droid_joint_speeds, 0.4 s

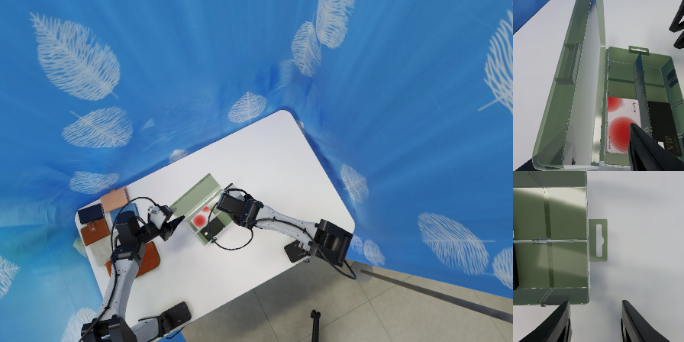R joints 40 84 54 -45 7 24, 241 -135 87, 27 7 -96, 25 -97 0, 39. L joints -18 93 51 -10 46 31, 321 82 124, 20 -81 -55, -93 -33 16, 42. Camera 106 -144 1192, 20 -9 -97, -46 -89 -1

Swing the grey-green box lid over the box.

[0.76, -0.34, -0.65, 0.54, 0.51, 0.62, 0.49, -0.01, -0.05, -0.05, 0.01, 0.02, 0.18, 0.58]
